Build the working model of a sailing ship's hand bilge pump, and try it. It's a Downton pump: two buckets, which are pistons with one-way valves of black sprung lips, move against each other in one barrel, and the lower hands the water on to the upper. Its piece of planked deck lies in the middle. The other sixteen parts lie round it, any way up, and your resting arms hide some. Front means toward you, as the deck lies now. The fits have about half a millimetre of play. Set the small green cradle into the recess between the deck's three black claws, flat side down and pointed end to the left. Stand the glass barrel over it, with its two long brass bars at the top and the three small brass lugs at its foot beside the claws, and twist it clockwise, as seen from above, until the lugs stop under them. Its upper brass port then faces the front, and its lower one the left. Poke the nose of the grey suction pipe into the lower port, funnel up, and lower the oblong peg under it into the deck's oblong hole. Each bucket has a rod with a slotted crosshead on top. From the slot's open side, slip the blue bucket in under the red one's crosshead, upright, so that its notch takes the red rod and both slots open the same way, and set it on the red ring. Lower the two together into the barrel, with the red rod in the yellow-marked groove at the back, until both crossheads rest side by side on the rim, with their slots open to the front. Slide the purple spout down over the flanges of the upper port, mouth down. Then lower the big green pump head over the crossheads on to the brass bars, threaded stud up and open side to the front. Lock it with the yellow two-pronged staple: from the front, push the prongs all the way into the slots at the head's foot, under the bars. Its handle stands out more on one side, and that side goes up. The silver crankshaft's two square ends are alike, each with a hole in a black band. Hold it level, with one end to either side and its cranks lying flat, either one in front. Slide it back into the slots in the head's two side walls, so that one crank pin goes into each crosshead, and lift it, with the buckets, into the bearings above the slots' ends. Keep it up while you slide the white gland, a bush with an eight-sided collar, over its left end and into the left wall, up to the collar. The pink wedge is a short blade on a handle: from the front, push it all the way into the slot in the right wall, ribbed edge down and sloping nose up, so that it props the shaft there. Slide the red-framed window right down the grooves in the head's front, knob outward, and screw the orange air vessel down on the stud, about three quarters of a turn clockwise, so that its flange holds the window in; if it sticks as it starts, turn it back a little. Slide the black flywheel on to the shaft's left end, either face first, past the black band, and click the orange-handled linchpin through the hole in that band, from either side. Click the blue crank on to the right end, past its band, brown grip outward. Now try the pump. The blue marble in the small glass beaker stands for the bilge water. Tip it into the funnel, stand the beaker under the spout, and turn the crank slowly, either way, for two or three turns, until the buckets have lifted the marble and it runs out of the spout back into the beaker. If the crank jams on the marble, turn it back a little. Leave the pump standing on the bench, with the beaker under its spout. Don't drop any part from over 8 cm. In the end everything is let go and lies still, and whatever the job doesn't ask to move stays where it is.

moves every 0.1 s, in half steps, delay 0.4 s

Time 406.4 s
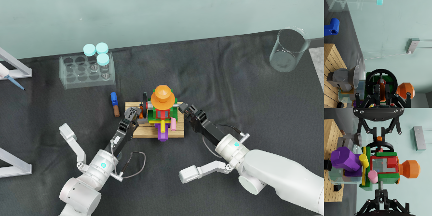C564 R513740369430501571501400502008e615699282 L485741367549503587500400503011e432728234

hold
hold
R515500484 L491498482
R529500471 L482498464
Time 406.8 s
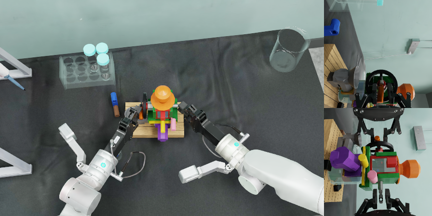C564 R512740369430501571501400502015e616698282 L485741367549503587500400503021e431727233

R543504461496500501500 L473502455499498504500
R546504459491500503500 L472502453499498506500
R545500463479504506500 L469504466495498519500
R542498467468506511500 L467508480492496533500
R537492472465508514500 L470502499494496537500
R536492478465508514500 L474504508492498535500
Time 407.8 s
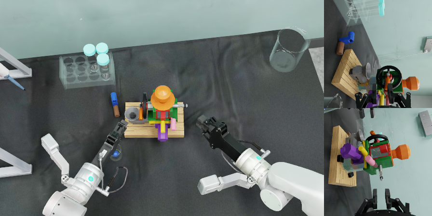C564 R526740357433514573512405529015e629691272 L474744358543521588527404510021e421722226

R528490489469514513500 L482506535490504537500
R526490490469514513500 L479510537490504537500
R528490493469516513500 L483508540490506535500
R526488492469516513500 L483512540488508534500
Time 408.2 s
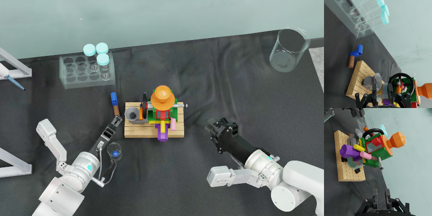C564 R532738355437526574524417550015e634687268 L469746364536537586551415516021e417718233

R525486494471518513500 L486512544488508534500
R527484496471518513500 L488514547488508534500
R525484496471520513500 L494518550486510532500e516472576
R527484496473520514500 L495522552486512532500e521470579
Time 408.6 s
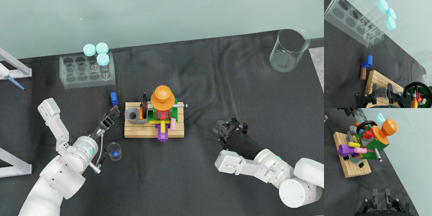C564 R537737353442537573539434564015e637683264 L465749370527553580571433520021e417714245

R525482496475520514500 L500526549490508523500
R529484499474522512500 L509530542494504513500
R529484499476524512500 L508522522497504506500
R529482499478524510500 L507506507
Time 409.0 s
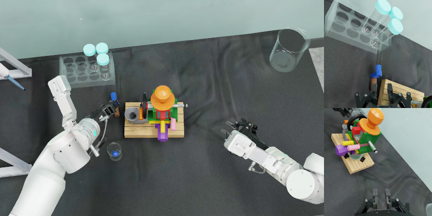C564 R542736351448548571554454571015e639681262 L462754379518566573587455521021e420711257

R531484497476526510500
R531482497476526512500
R531482497480524511500
R531482497485522508500e504498489
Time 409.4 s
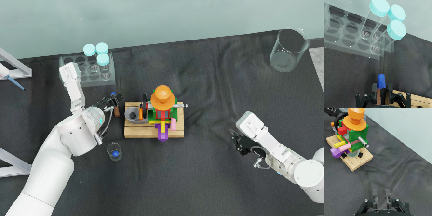C564 R548734350455558568569474567015e640678260 L463758385516569571589460520021e424709265

R525486498487518506500e504502490
R519494495489512504500
R517498495493510503500
R519496495494510501500
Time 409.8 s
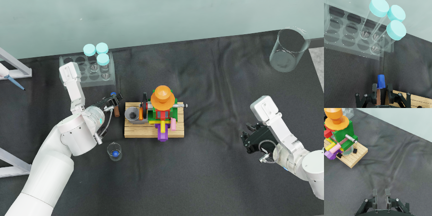C564 R553731349462565566582490557015e641677259 L463758385516569571589460520021e424709265

R517496495493510503500
R517494497495508503500
R516492499496508501500
R512496500
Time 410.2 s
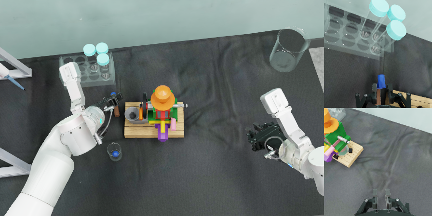C564 R556731348466569564586496551015e642676257 L463758385516569571590460520021e424709265

R504496503
R502496502
R502496502
hold
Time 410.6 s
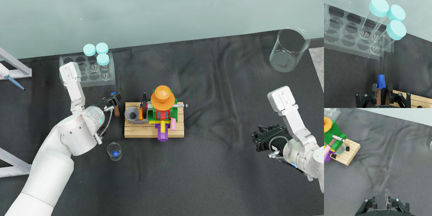C564 R559730347467571563589500546015e642675257 L463758385516569571590460519021e424709265

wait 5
L502510513498500502509
L502520523496500501509
L505514519498500502506
L502512514
L504512515
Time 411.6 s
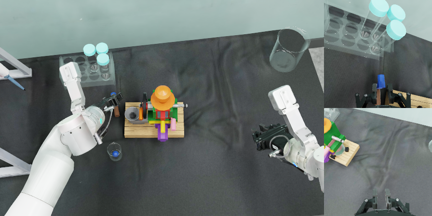C564 R559730348468571563589499546015e642675257 L463759385515570570590461520023e425709266

L502512513
L501506508
L501506508
L500508510
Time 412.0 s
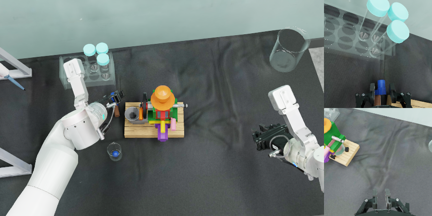C564 R559730348468571563589499546015e642675257 L464762389515571569590462520029e427708269

L502510513
L500510512
L501506506
hold
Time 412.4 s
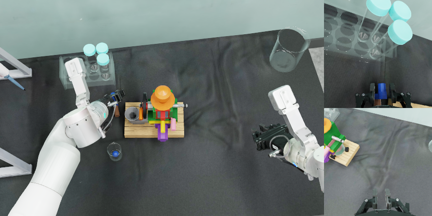C564 R559730348468571563589499546015e642675257 L464763391515571569590461520029e429708270

hold
hold
L500500502500498500471
L500500500500498500471
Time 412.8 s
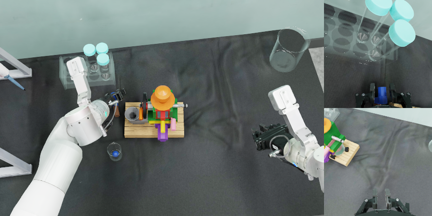C564 R559730348468571563589499546015e642675257 L465765392515571569590461520029e431708272

L498498500500500500482
L498498500500500500486
L498500500500500500486
L500500500500500500486
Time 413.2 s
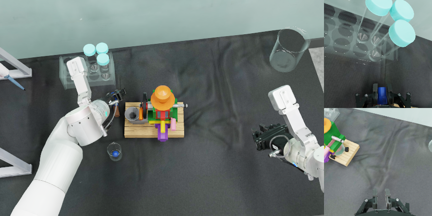C564 R559730348468571563589499546015e642675257 L465765392514571569590462520015e431708272

hold
hold
L500488500
L500474500
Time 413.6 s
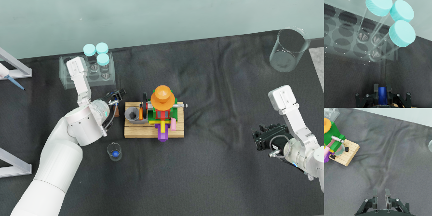C564 R559730348468571563589499546015e642675257 L464765392514570569590462520015e430708272

L500466502
L497466504
L498478502
L498490502
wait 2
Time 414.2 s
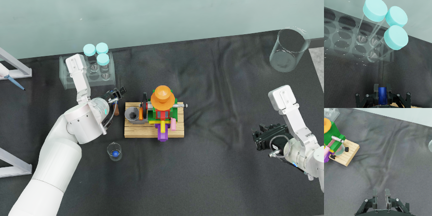C564 R559730348468571563589499546015e642675257 L465760392515571569590462520015e430707272

hold
R477502492500504512515 L500474500503498492490
R452502486502510523515 L503448496507496483490
R438510473501512531510 L504434489513496474490
R435514467500512536500 L506434479518494468490
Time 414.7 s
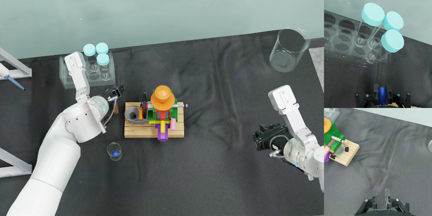C564 R559730348468571563589499546015e642676257 L465759392515571569590462520015e428707271

R443516466498512536500 L507444471516494466490
R445516466496512536500 L512452467514496466490
R447514469496510536500 L512458466514498466490
R448516469496508538500 L514464464514498466490
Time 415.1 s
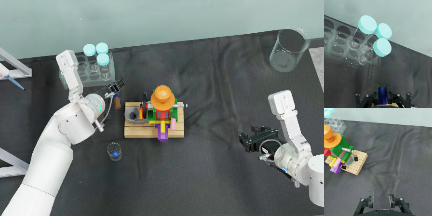C564 R549729345460561569591517538029e641678257 L466746390524561576581445519015e425708266

R450514469496508538500 L513472462512498466490
R452516470496508538500 L515476462510500463490e480508450
R452512470493506539500 L513482462510500463490e482506452
R454516470494506537500 L513486460510502465490
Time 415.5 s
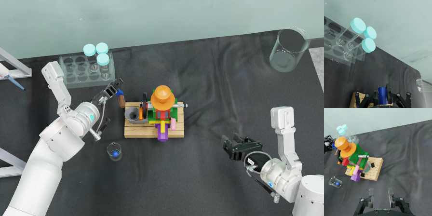C564 R539729341451549572586541530029e640683256 L469736384536545582564425513015e420712256

R456514474494504537500 L518492456508504465490
R454514474491502539500 L515492458508504465490
R459512477491502539500 L515498458508506465490
R457512477491502539500 L518500456506506465490
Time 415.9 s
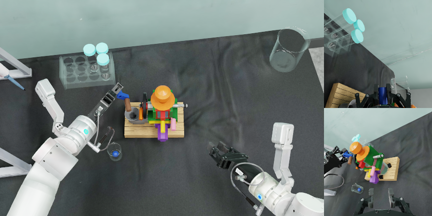C564 R530730336444536574573563525029e638689255 L473730377547527584542409505015e417714246

R457514480491502539500e473554481 L520506457504508462490
R454512482491500539500e469556480 L520508455506510463490
R456512484489500539500 L518514454506510465490
R457510489490498537500 L520516453504512466490e510510479
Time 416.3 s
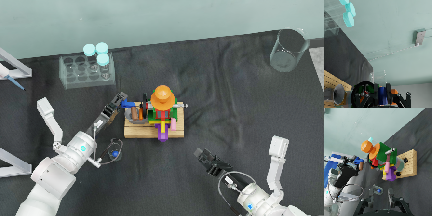C564 R522730332436522574553582521029e635697253 L477727368555508583517402498015e418718238

R454506494492496537500 L523518451504514466490e509508485
R454506498492496537500 L525520447504514466490
R470506499494498523500 L516518468499508480490
R471504505495498519500 L515516474498506486490
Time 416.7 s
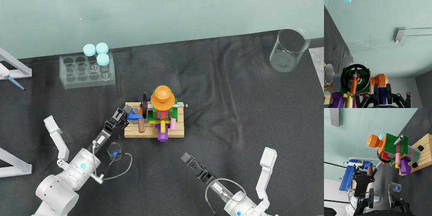C564 R513731329431508572528595516029e629707251 L481727359561487578490401492015e421721233

R468500511494496523500 L515506472502508486490
R465500512494496521500 L517512470500508486490
R478500510496498513500 L509510481499504492490
R484496511499498508500 L506508491
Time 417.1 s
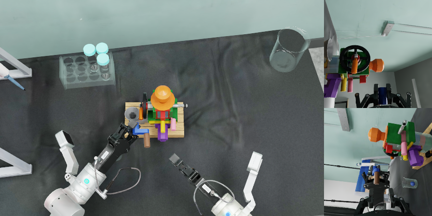C564 R506732330429497571509599513029e622714250 L484728352563475573473404490015e423722231

R486496512 L503506496
R486496512501500504500 L502504498
R486498510 L502504498
R486498510499500504500 L502504498
